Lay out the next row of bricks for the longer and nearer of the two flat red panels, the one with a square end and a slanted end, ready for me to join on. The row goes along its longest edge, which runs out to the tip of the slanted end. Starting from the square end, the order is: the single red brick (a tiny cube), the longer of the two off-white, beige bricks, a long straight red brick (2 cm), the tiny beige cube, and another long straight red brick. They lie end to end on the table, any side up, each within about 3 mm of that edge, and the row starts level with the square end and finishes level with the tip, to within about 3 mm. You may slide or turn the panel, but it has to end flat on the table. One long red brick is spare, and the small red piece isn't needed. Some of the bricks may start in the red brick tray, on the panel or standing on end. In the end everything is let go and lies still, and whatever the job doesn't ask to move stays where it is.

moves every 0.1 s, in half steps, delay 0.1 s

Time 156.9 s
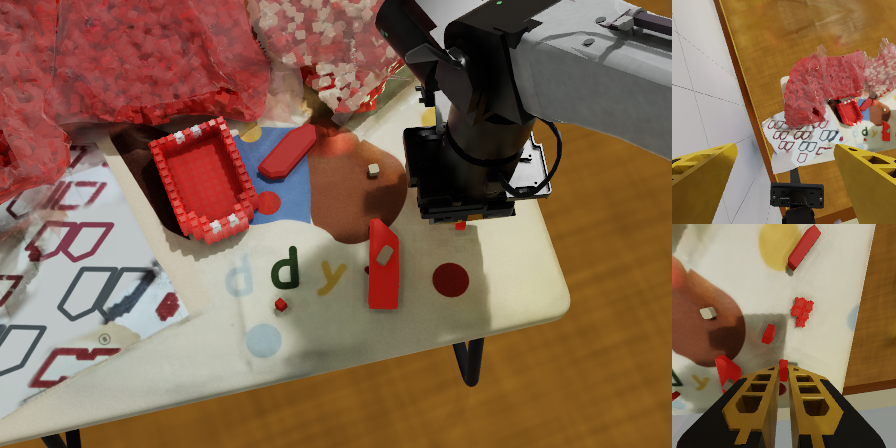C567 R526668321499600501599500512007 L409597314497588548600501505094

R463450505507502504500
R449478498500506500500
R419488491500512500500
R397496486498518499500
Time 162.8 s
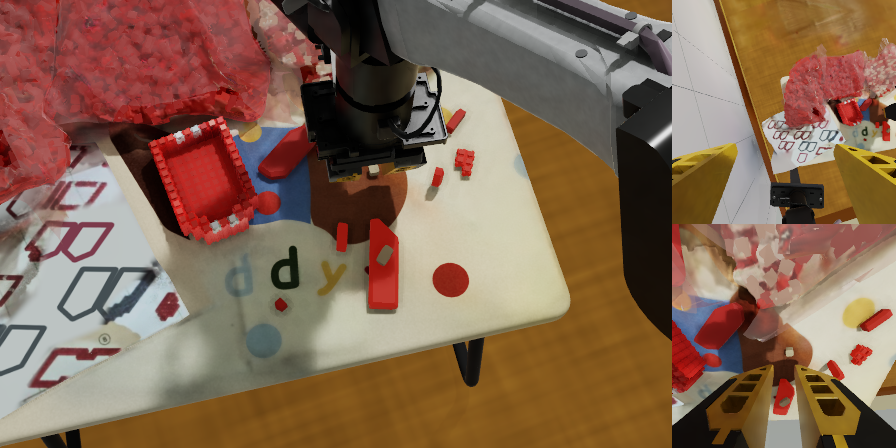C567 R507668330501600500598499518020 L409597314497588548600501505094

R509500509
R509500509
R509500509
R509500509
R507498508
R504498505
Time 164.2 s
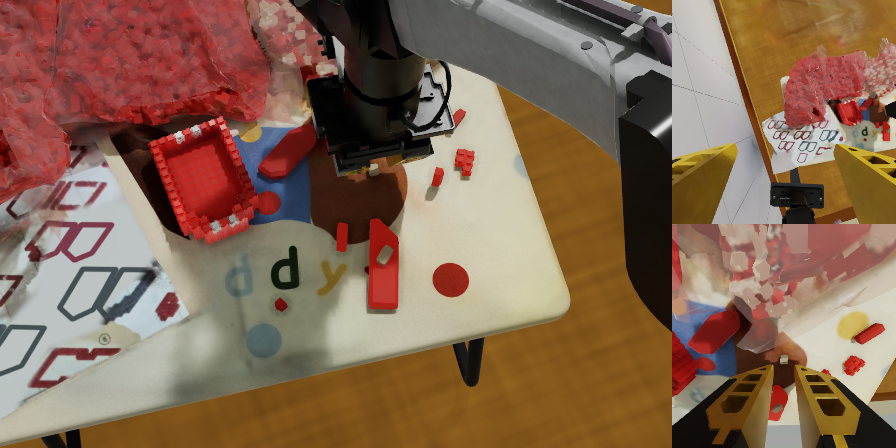C567 R509669333500600501597500524020 L409597314497588548600501505094

R504520493496490498500
R501512494
R500508496
R500506496
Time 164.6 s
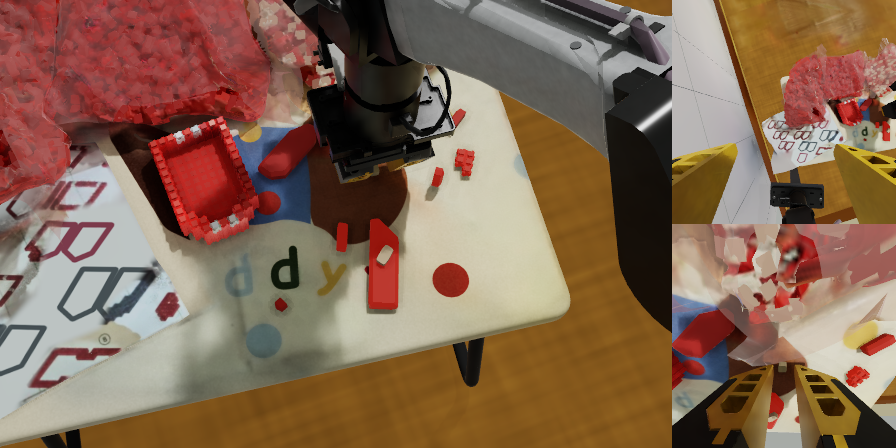C567 R509671333501600500596499529020 L409597314497588548600501505094

R500506496
R501506494
R501506494
R501506494
R500504496
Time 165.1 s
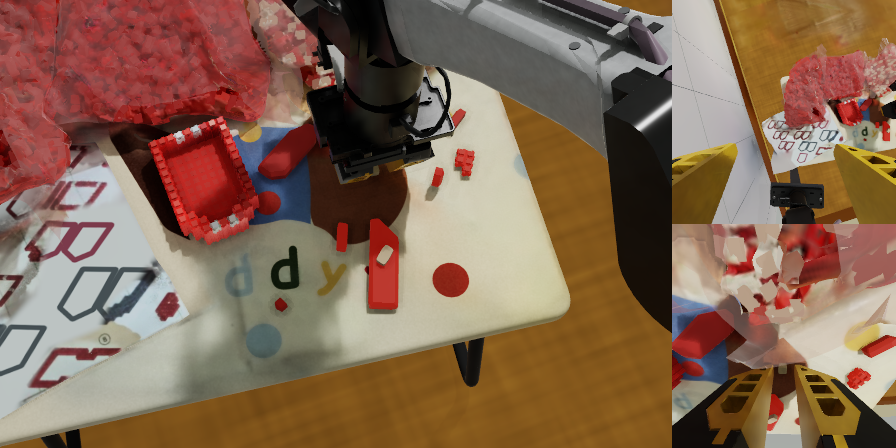C567 R509672333500600500596499529020 L409597314497588548600501505094

R500502496
R500502496
R500502496
R500502496
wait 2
R501500498499500502487
R501500498500500500487
R501500498500500500495
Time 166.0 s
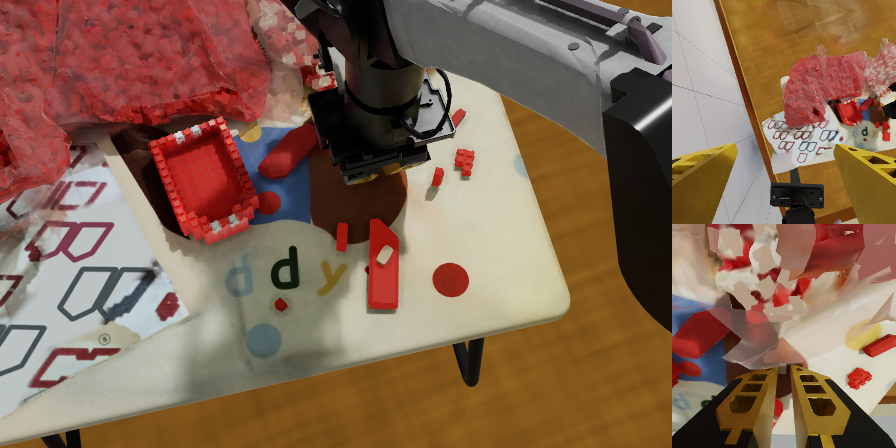C567 R509672332501600500596499529010 L409597314497588548600501505094

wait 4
R500498500500500500507
R494478508504500505500
R487456516510500507500
R486438518511500510500
R484420521512500511500
R479406518514500512500
R472396519516500513500
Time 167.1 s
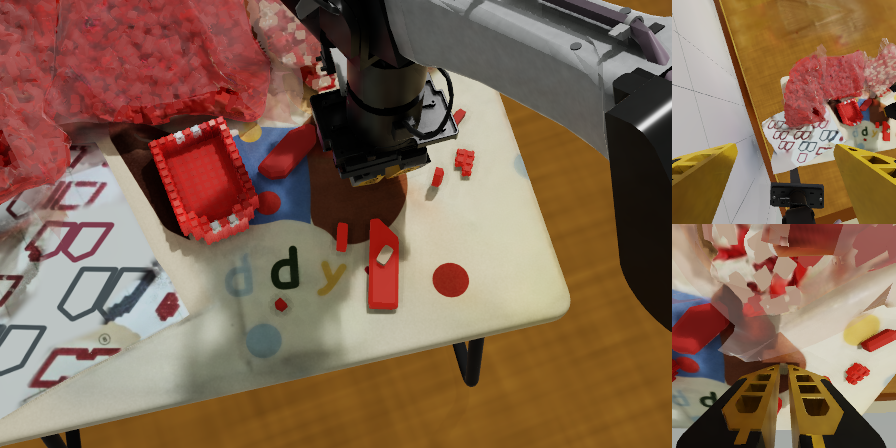C567 R510671331502600498596499529007 L409597314497588548600501505094

R474410498514508512500
R481430476509516509500
R468444449509528509500
R455456431508538511500
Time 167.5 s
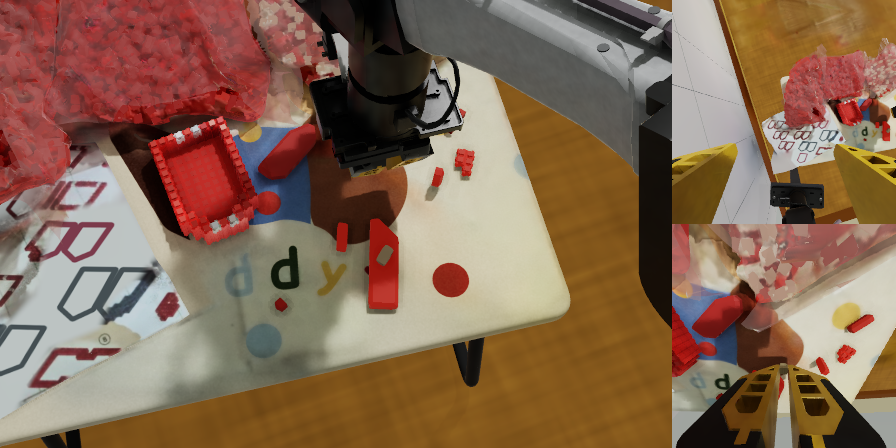C567 R510665329501600499597499526007 L409597314497588548600501505094

R451458426508544511500
R451456434510546512500
R463460454510540512500
R470468471510534512500
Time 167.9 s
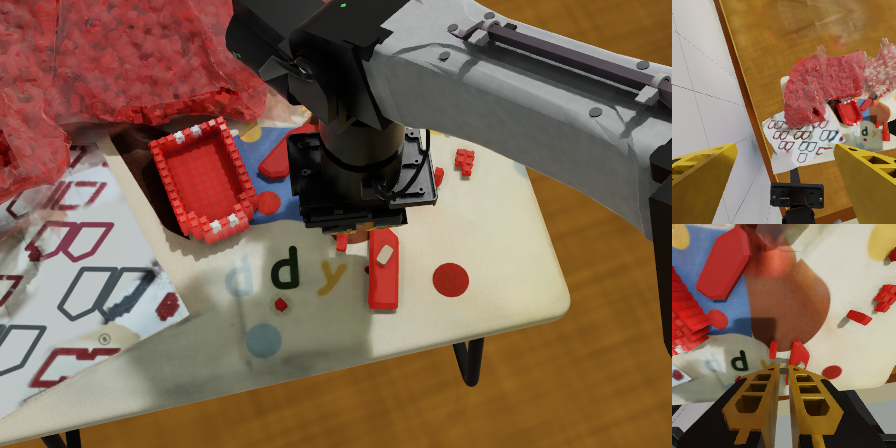C567 R505665315501600498599499510007 L409597314497588548600501505094

R481496488505524507500
R488518493502514501500
R489514499502508501500
R487510500
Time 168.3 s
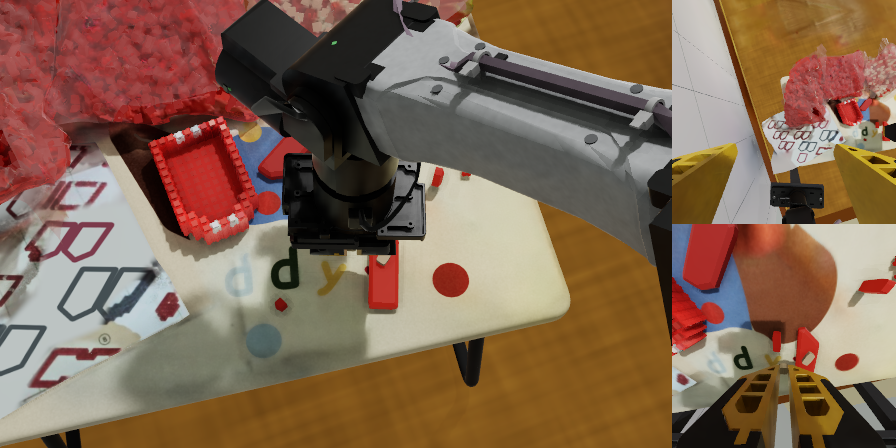C567 R504667312501600499600499499007 L409597314497588548600501505094

R488504501
R486498501
R485496503
R485494503
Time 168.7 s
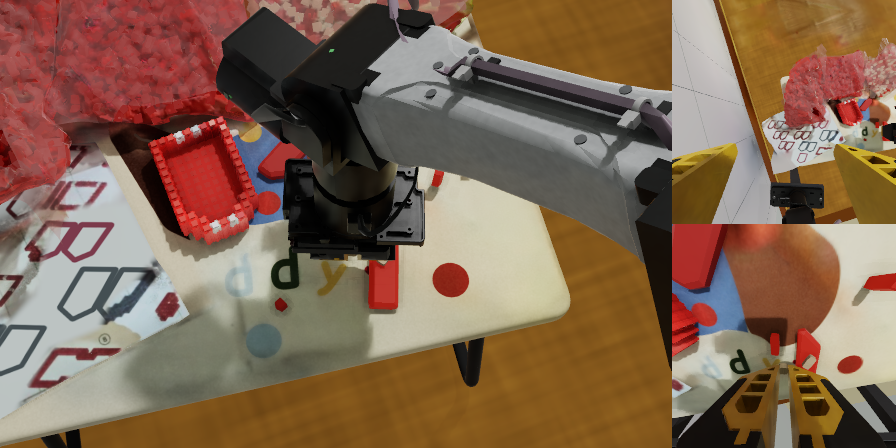C567 R504668312502600498600498498007 L409597314497588548600501505094

R485494503
R485494503
R486494504
R490494506
R492494507
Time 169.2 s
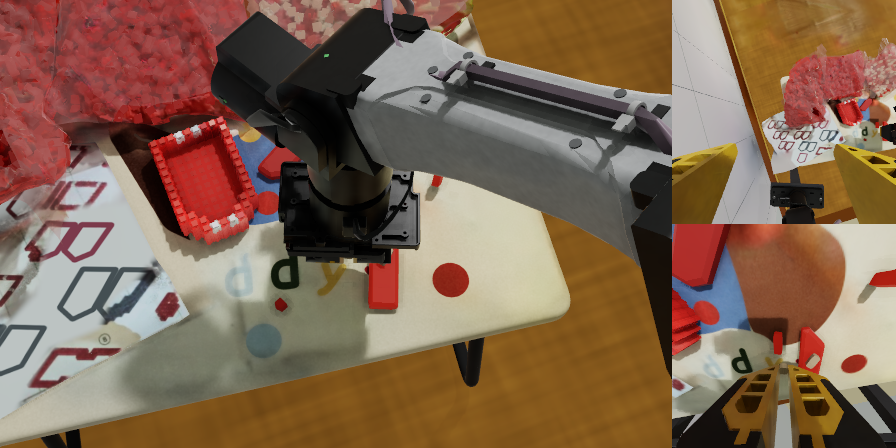C567 R503669311501600498600499498007 L409597314497588548600501505094

R492494507
R494492508
R494492508
R495492506
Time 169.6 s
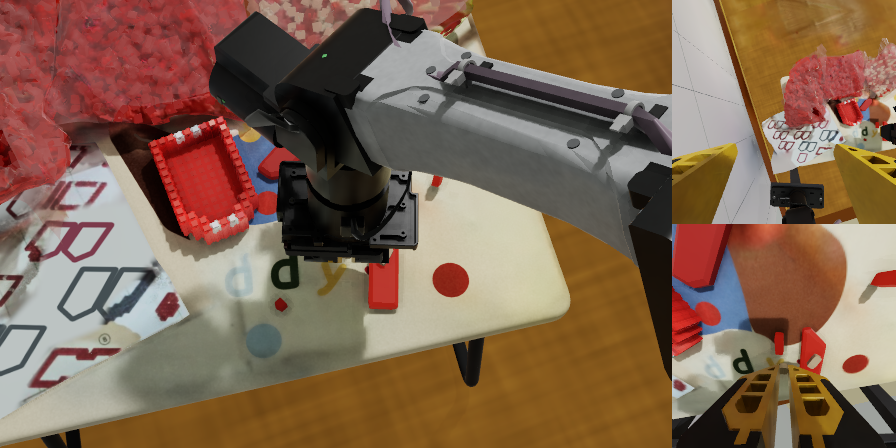C567 R503668312501600499600499498007 L409597314497588548600501505094

R498496504
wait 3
R500502500
R498506499
R498514499
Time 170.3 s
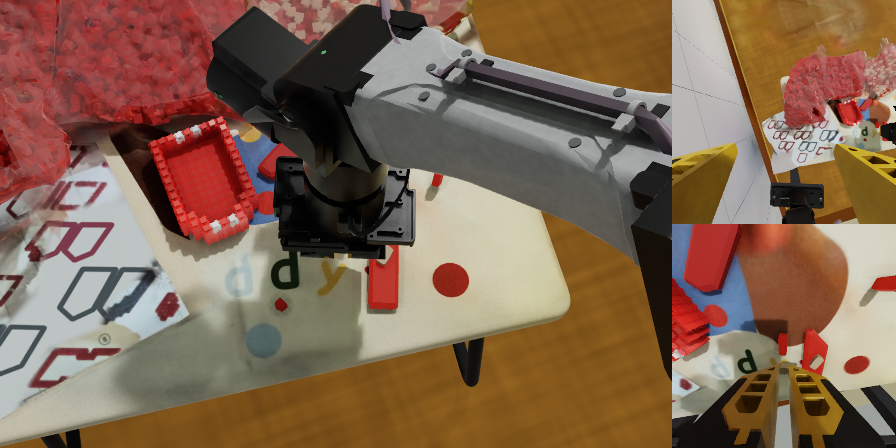C567 R502668312500600500600500498007 L409597314497588548600501505094

R499524497
R503526495
R509526491496500495500
R512522490496500495500
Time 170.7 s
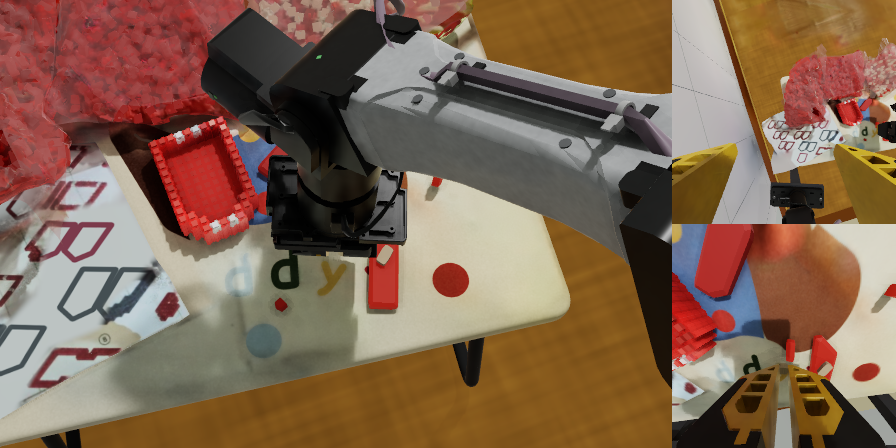C567 R500669313498600501600502498007 L409597314497588548600501505094

R513520489496500495500
R514518487497500494500
R515518488495500493500
R516518486495500493500
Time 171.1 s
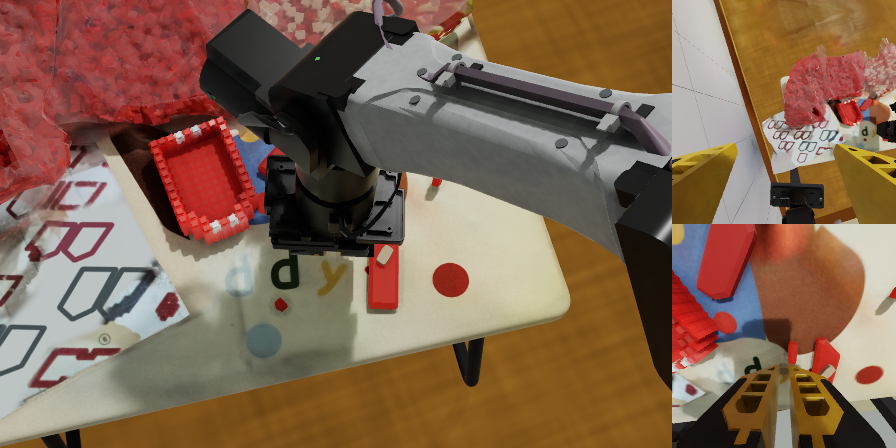C567 R499670314498600502600502498007 L409597314497588548600501505094

R515518488497500494500
R515516488497500494500
R512512490
R508508493
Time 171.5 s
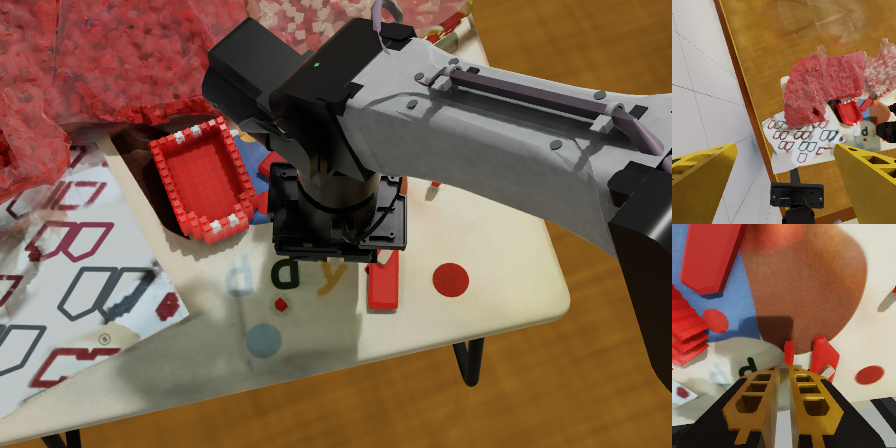C567 R500671313499600501600501498007 L409597314497588548600501505094

R508508493
R498468504503502504500
R486428513508502511500
R485412515508500511500
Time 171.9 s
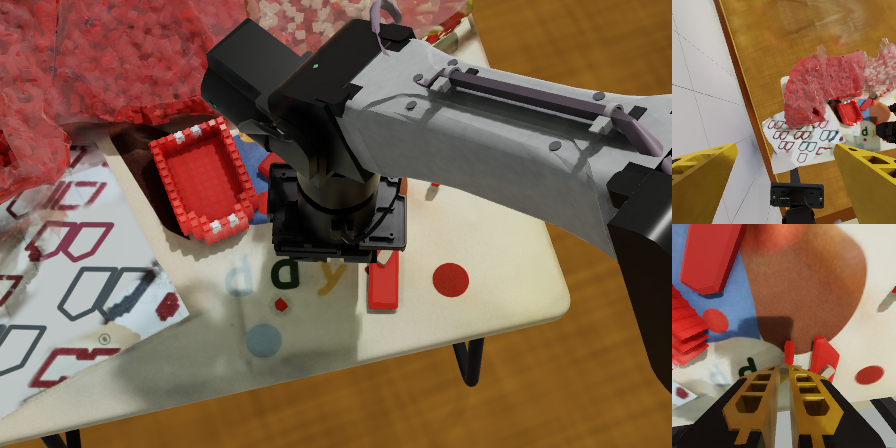C567 R501671313500600500600500498007 L409597314497588548600501505094

R480396517510500515500
R478416516512500515500
R485444508510500515500
R492486503505500507500
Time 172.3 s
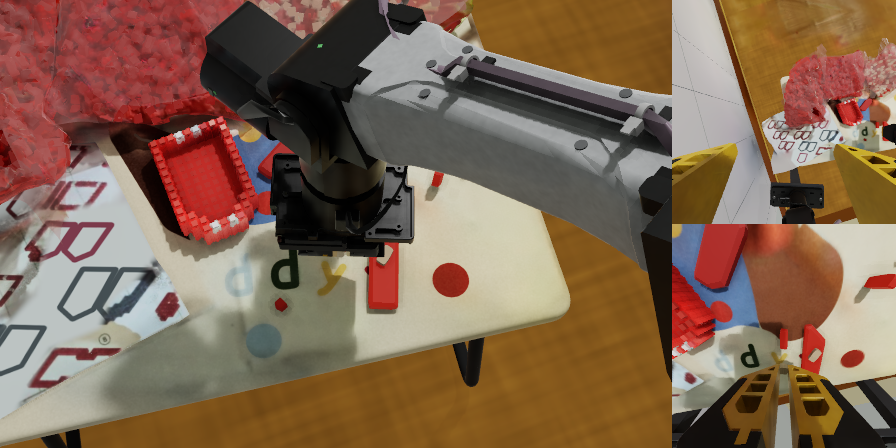C567 R502665312501600500600499498007 L409597314497588548600501505094

R499516497498500499500
R496514498
R495512502
R495504502
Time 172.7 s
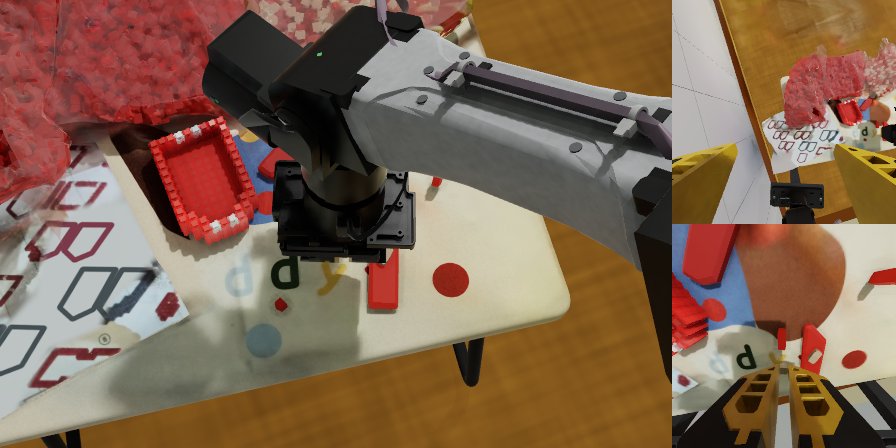C567 R502667311502600499600498498007 L409597314497588548600501505094

R494498503
R493496505
R494496503
R494496503
R494494503
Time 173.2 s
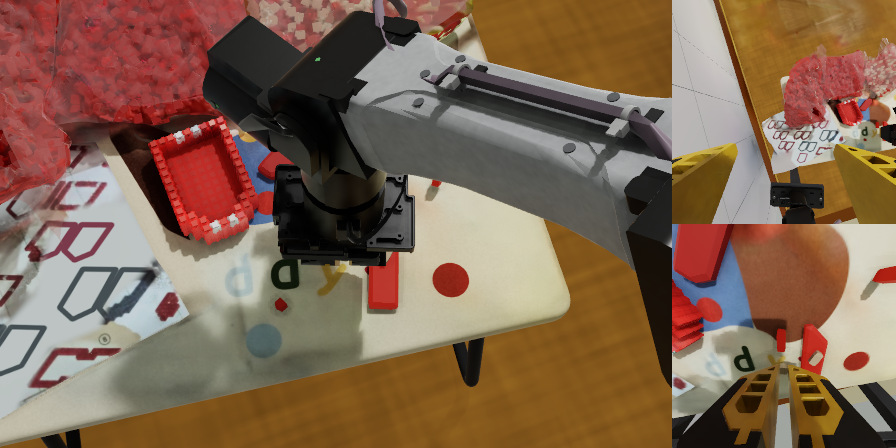C567 R502668311502600499600498498007 L409597314497588548600501505094

R494494503
R494496503
R494496503
R494496503
R496496503
R496496503
R495496502
R496496503
R496496503
R496496503
R496496503
R496496503
R496496503
R496496503
R496496503
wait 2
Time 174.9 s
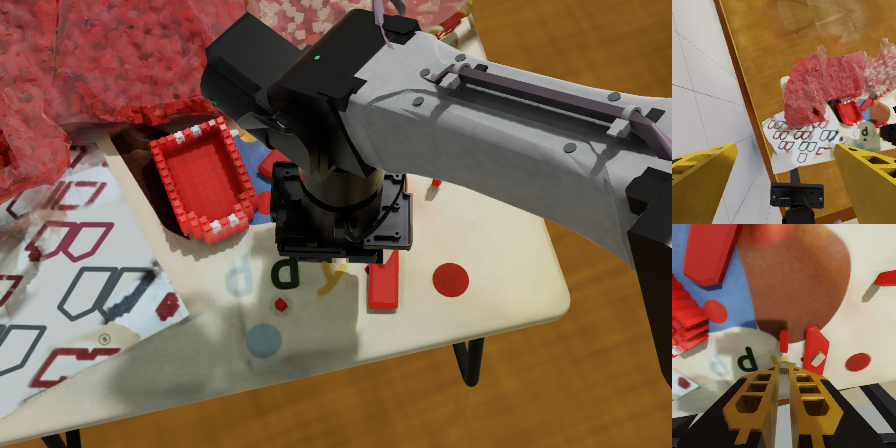C567 R501668311501600500600499498007 L409597314497588548600501505094

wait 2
R501506498
R501510498
R501512498
R503516495
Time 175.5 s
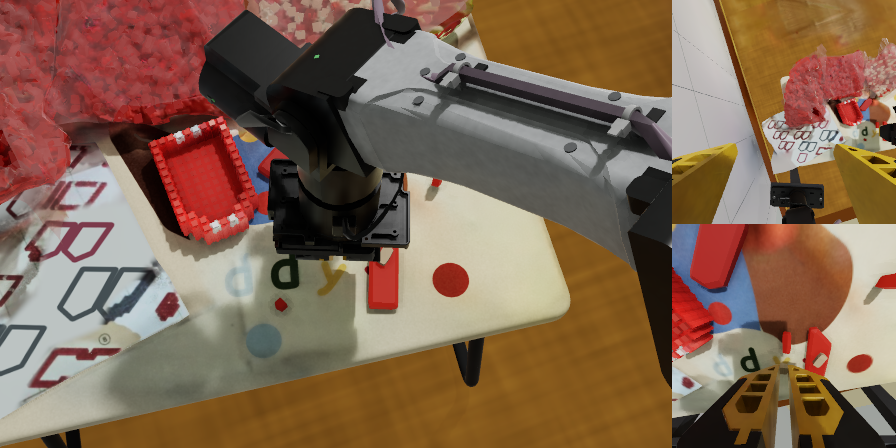C567 R501668312500600500600500498007 L409597314497588548600501505094

R505516494
R506516492
R509514491
R508514493
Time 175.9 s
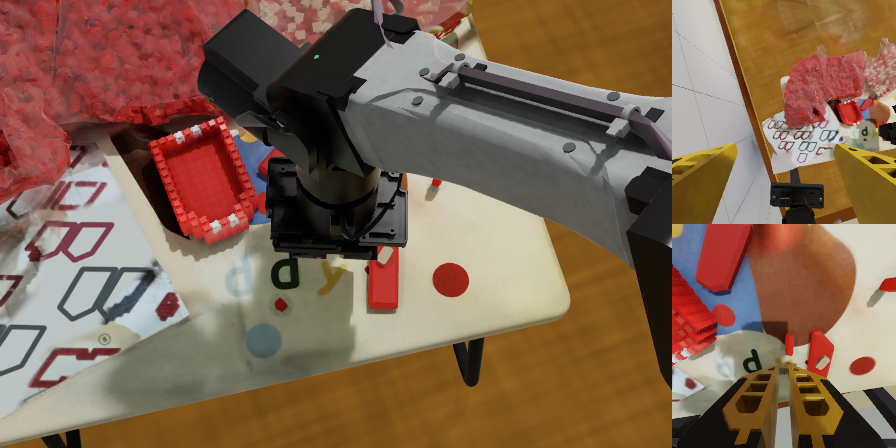C567 R500668312499600501600501498007 L409597314497588548600501505094

R508514493
R508514493
R508512493
R508510493
R508508493
R505508494
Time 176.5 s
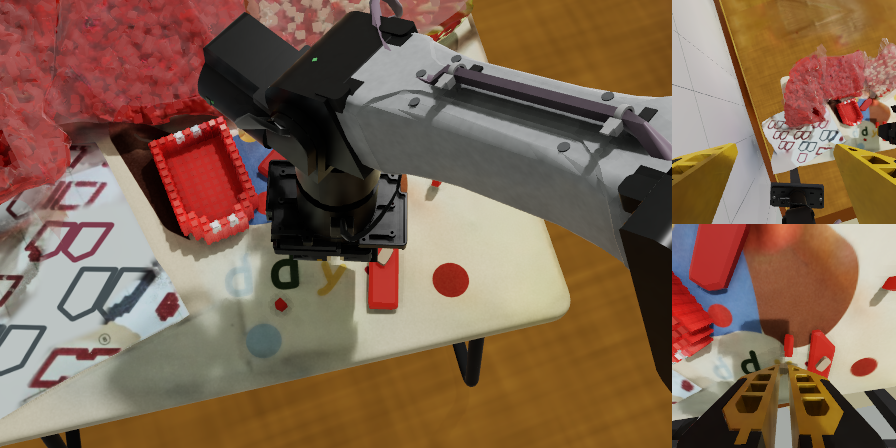C567 R501669312500600500600500498007 L409597314497588548600501505094

R505504496
R504502497
hold
hold
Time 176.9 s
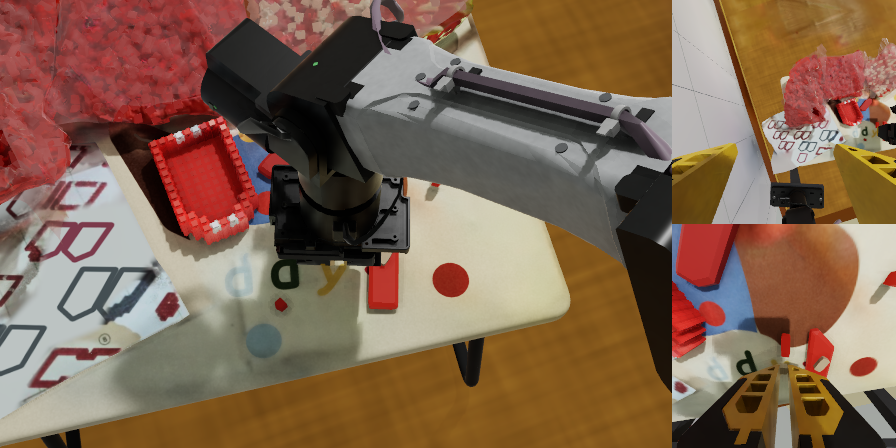C567 R501670312501600499600499498007 L409597314497588548600501505094

hold
R501506498
R500510500
R500512500
R498510499
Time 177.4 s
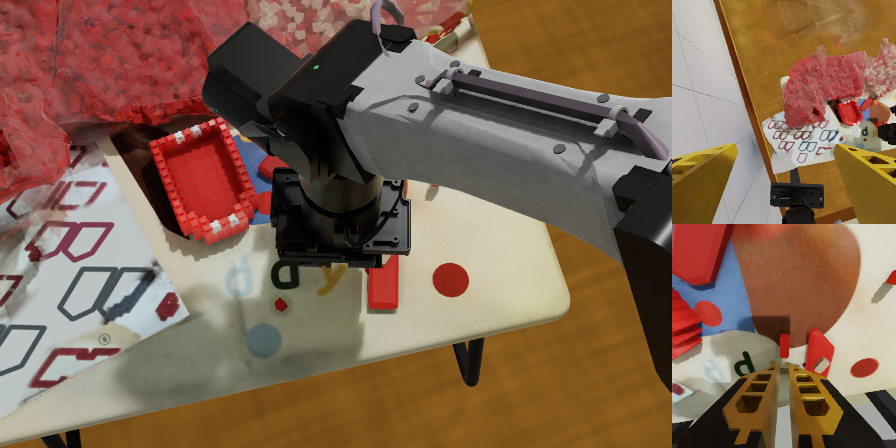C567 R501671311501600499600499498007 L409597314497588548600501505094

R500508500
R500506500
R497504501
R497504501
